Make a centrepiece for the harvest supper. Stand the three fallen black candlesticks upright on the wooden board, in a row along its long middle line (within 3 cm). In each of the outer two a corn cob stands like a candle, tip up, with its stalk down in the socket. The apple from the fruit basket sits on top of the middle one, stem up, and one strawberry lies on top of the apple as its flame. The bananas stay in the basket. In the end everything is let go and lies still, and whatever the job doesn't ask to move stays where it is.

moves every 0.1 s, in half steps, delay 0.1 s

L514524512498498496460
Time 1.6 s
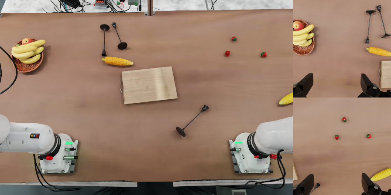C569 R639639412499600496600500493090e632592298 L373634415497600502600503507090e370590298

L528548524498496494460
L536560530498494492460
L548572536498492488464
L554576538498492486480
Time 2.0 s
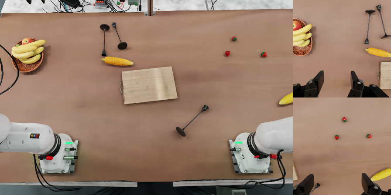C569 R639639412499600496600500493090e632592298 L376640418498600501600502508051e370591301

L556576538498490486487
L544556528498492488500
L544554528498492488500
L548556530498492486500
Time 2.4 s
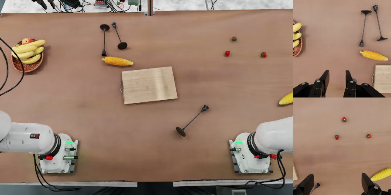C569 R639639412499600496600500493090e632592298 L382651423503600499599497511034e371593305

L552564536500492486500
L544552528500492488500
L546558530498492488500
L548560530498492488500
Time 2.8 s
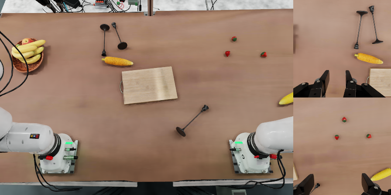C569 R639639412499600496600500493090e632592298 L387660427508600498599492513034e371595310

L552566536498490486500
L544552528500492488500
L546556530500492488500
L548558532500492488500
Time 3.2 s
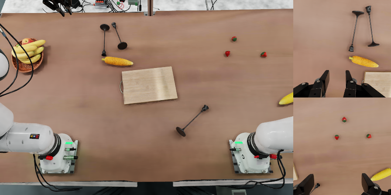C569 R639639412499600496600500493090e632592298 L393669431513599497598488516034e372597315

L552566536500490486500
L544552528498492488500
L544556530498492488500
L548558534498492488500
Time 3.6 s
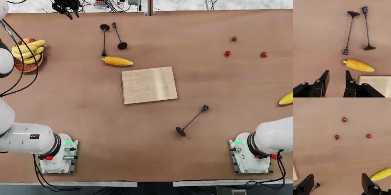C569 R639639412499600496600500493090e632592298 L398679436517598497597484519034e372600320

L554562542500492486500
L546546534500492488500
L546550538500492488500
L548552542500492488500
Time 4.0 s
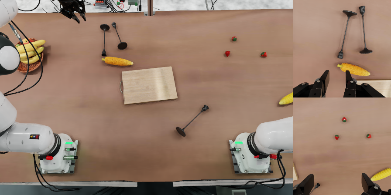C569 R639639412499600496600500493090e632592298 L404688439522597496595479522034e373604325

L554560546500492486500
L546546540500492488500
L548552542500492488500
L548554544500492486500
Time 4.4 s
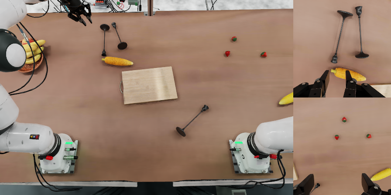C569 R639639412499600496600500493090e632592298 L409698443526596496594475524034e374608330

L554560548500492486500
L544546540500492488500
L546550544500492488500
L550554546500492486500
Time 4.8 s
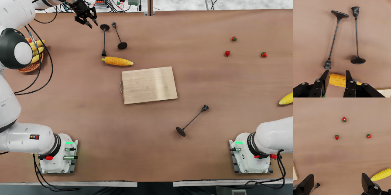C569 R639639412499600496600500493090e632592298 L415707448531595497592471526034e375613335

L556560550500492486500
L546548542500492488500
L548552544500492488500
L550554546500492486500
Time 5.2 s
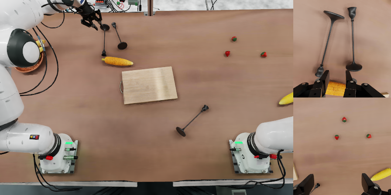C569 R639639412499600496600500493090e632592298 L420716452536593497590467529034e376620341

L552556548502492486500
L546546544502492488500
L542542542502492488500
L538534538500494490500
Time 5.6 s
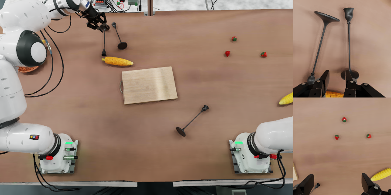C569 R639639412499600496600500493090e632592298 L426725456540592498588463531034e377627346

L534526534500494490500
L532522532502494492500
L530518528502494492500
L526514524502494492500
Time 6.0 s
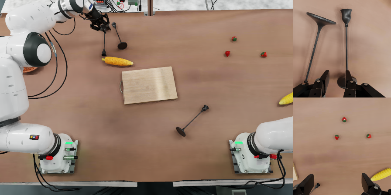C569 R639639412499600496600500493090e632592298 L429730459543590498586460532034e378633349

L524510522500494492500
L522508522500494494500
L522508522500496494500
L522508520500496494500
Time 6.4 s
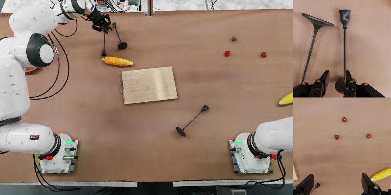C569 R639639412499600496600500493090e632592298 L431733461544590499585459533034e378636350

L520504516500496494500
L518500514500496494500
L514496512500496494500
L514494510
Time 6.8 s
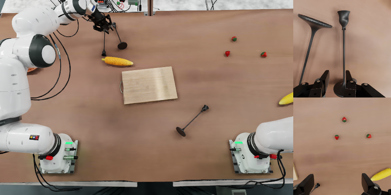C569 R639639412499600496600500493090e632592298 L432735462545589499585458533034e378639351

L512494508
L512494508
L510496508
L506498506
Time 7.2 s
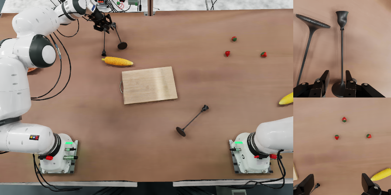C569 R639639412499600496600500493090e632592298 L433734463546589499584457534034e378639351

L504500504
hold
hold
hold
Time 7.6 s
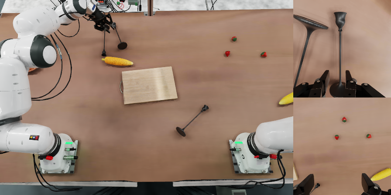C569 R639639412499600496600500493090e632592298 L434734464547588500583456534034e379640351

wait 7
L514526500
L528552502
L538570506
L544584512
L544588520
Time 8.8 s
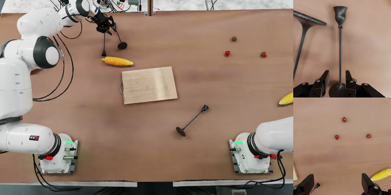C569 R639639412499600496600500493090e632592298 L437740462547588498583457534034e380643352

L536576522
L528564524
L514540522
L504520520
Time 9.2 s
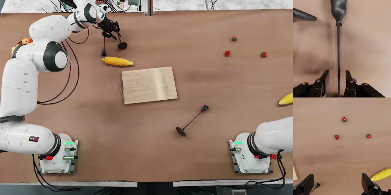C569 R639639412499600496600500493090e632592298 L443751463547588498583456535034e383653354

L498506518504498504500
L496498514
L496498510
L496504506
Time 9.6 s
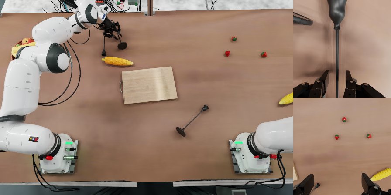C569 R639639412499600496600500493090e632592298 L444752464548588499583456535034e384656355

L494508504502500504466
L494508502502500504466
L494508502502500502468
L496504500502500502485
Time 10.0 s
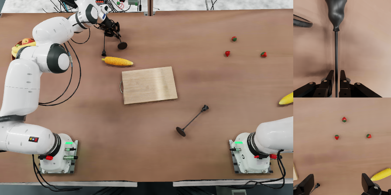C569 R639639412499600496600500493090e632592298 L444752465547588500583456535011e384656355

L496502500500502502494
L496502498500502502494
L496502498500500502494
L498502498
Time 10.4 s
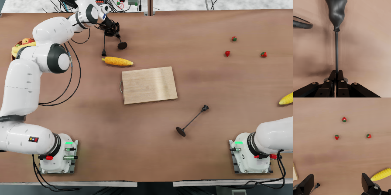C569 R639639412499600496600500493090e632592298 L444752465546589500583457534007e385656355

L498502498
L498502498
L498502498
R490514486496504500460 L498474496500502500494
R478526474494506498460 L500444494502504502494
R466542458490510498460 L502414490510516506494
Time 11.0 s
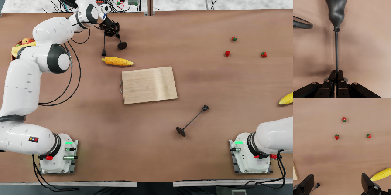C569 R639640412499600496600500493089e632592298 L443752465546589500583457534007e385656355

R456552444488512496460 L506388486516528510494
R464538448492510496475 L508400480514528508494
R464538442492512496485 L512398470516534508493
R466538438494514496495 L512402460520540510493
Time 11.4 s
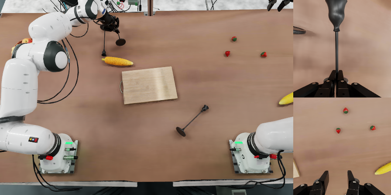C569 R633648406499599488599499489037e631591297 L444741467541591504588459523007e385648353

R474530448496512496500 L508424462516534508494
R470536446496512496500 L512418454518536506493
R466542442494514496500 L516414448522540506494
R472532454496512496500 L512430452518534504493
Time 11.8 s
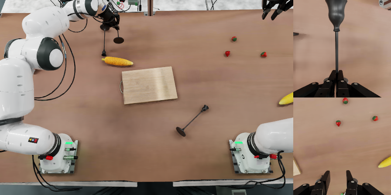C569 R629653400500599483599497484034e631590293 L445731465537593506593462505007e386638349

R466538450496512496500 L518426440520536504493
R462542446494514498500 L522422430524540502493
R470532454496512498500 L518438440518532502494
R464538450496512500500 L522438426520536500494
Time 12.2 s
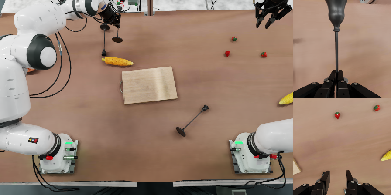C569 R624659394501598478598494479034e630590291 L449722460537592511593465485007e386628344

R458542444494514500500 L521438420524540500493
R464532454498512502500 L516450432520532498494
R460536450496514502500 L519452420520536496493
R454540444494516502500 L521450414522540494493
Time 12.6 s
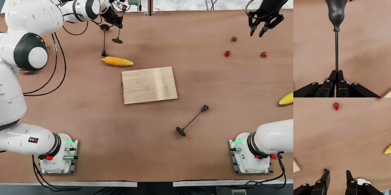C569 R620665388501596473597492475034e629589289 L453716454538591515589468469007e385620339

R448548436492518502500 L529452404526546492493
R444554432492518502500 L535452396528546488493
R444556430492518502500 L537456390528546484494
R446556430492518502500 L535460388528546482493
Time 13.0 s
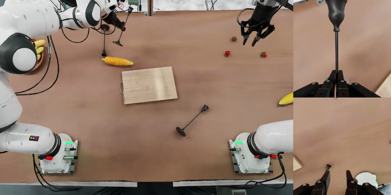C569 R613673380499594467595490469034e629589287 L460711443544588519578473444007e382611332

R446556430492520502500 L531464390528546482494
R446556430492520502500 L529466394526546482493
R446554430490520502500 L529468396526546480493
R446554430490520502500 L529470400524546478493
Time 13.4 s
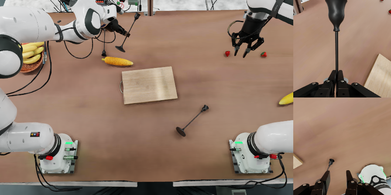C569 R605683371496592460592488463034e628589285 L467708429556581518559476423007e377605326

R446554430492520502500 L531472402524546476493
R448554432492520502500 L531474406522544476493
R448554430492520504500 L533474408520544474494
R448554430492522504500 L537476408518544472494
